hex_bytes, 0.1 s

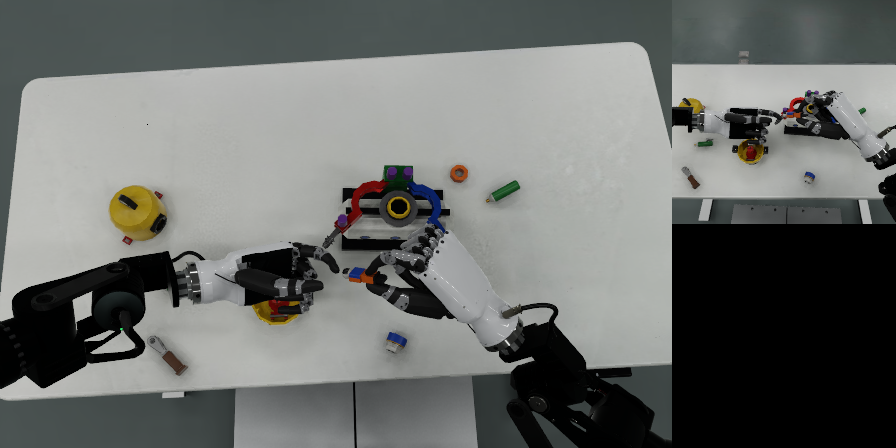R 36 684 149, -99 0 -11, -8 -67 74, 8, tips -41 132 185, -46 164 204, -49 122 151, -69 128 142, -89 134 133. L -12 716 159, 86 -49 -10, 45 65 61, 35, tips 37 94 198, 41 163 211, 44 111 155, 65 115 148, 87 119 142. Camera 959, 0 95 30, 100 0 0

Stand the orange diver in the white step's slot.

800800800800800800FFF8008008008008008008008008008008008008008008007F58048598057EE8299BD800800800800800800800800800800800800800800800
